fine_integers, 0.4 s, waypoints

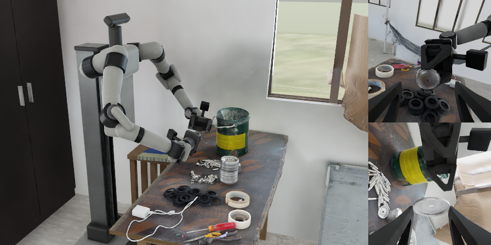R 379 -11 216, 9 99 -11, 29 8 95, 40. L 367 61 239, 24 -97 9, -95 -22 21, 62. Camera 908 -1658 924, -32 88 -34, 94 34 0
37934,-1126,21561,-4213,-22093,-19991,4004,36697,6126,23892,13761,-8575,12776,6203

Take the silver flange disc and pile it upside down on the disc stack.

37546,-770,21399,-4219,-21939,-19944,3579,36590,4089,22463,13417,-7183,13175,6616
